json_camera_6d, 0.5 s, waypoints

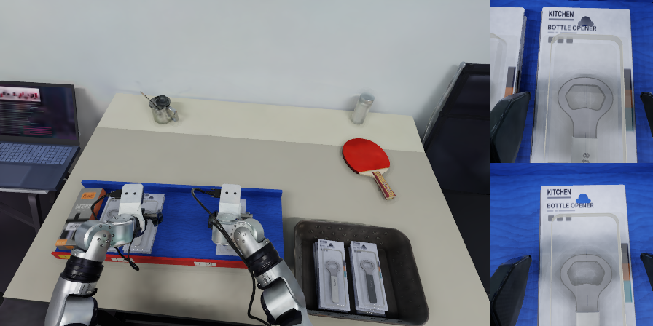R -34 140 776, 3 0 100, 100 6 -3, 74. L -263 139 767, 0 -1 100, 100 4 0, 74. Camera 774, 3 -63 -78
{"right": {"position": [-0.034, 0.140, 0.776], "rotation": [0.058, -0.998, 0.003, 0.998, 0.058, -0.027], "gripper": 0.074}, "left": {"position": [-0.263, 0.139, 0.767], "rotation": [0.039, -0.999, -0.013, 0.999, 0.039, 0.002], "gripper": 0.074}}

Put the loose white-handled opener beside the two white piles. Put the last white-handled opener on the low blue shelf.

{"right": {"position": [-0.026, 0.116, 0.744], "rotation": [0.061, -0.998, 0.004, 0.998, 0.061, -0.032], "gripper": 0.073}, "left": {"position": [-0.254, 0.115, 0.738], "rotation": [0.044, -0.999, -0.020, 0.999, 0.044, 0.004], "gripper": 0.073}}
